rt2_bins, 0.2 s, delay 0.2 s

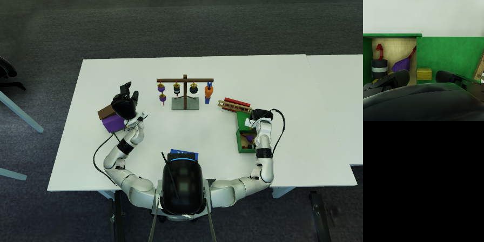R 342 -337 81, -1 23 -97, 100 0 -1, 36, tips -30 64 129, -30 107 124, -56 44 53. L 405 197 302, 96 -27 0, 6 22 97, 47, tips 27 55 123, 31 114 125, 53 41 49. Camera -126 -10 995, 48 1 -88, 0 -100 -2

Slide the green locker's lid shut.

0 128 128 126 128 127 128 232 128 129 128 128 128 128 128 128 128 128 128 128 128 128 128 135 128 128 128 128 128 128 128 128 128
